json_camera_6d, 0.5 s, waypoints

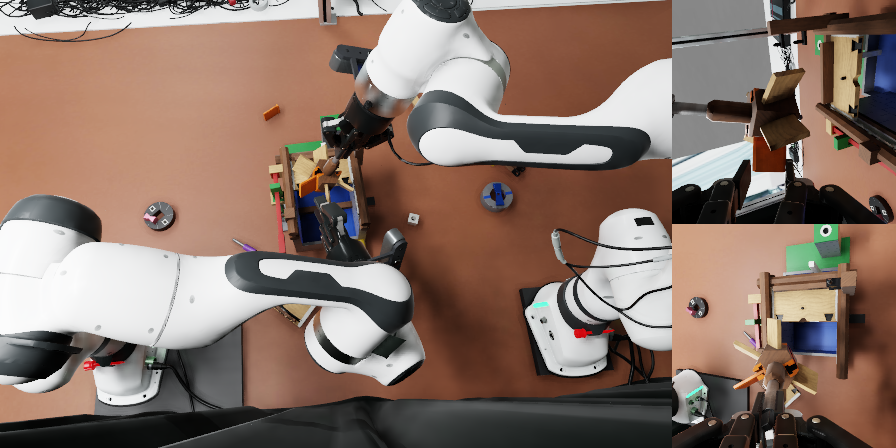R 12 -132 837, -33 36 87, 94 0 35, 13. L -30 -31 885, -39 -72 57, -5 64 77, 33. Camera 1171, -1 -35 -94
{"right": {"position": [0.012, -0.132, 0.837], "rotation": [-0.127, -0.932, 0.338, 0.937, 0.000, 0.350], "gripper": 0.013}, "left": {"position": [-0.030, -0.031, 0.885], "rotation": [0.920, -0.271, 0.283, -0.048, 0.639, 0.768], "gripper": 0.033}}

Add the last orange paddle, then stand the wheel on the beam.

{"right": {"position": [0.012, -0.133, 0.837], "rotation": [-0.127, -0.932, 0.339, 0.937, 0.000, 0.350], "gripper": 0.000}, "left": {"position": [-0.105, -0.034, 0.900], "rotation": [0.950, -0.288, 0.122, 0.109, 0.671, 0.734], "gripper": 0.024}}
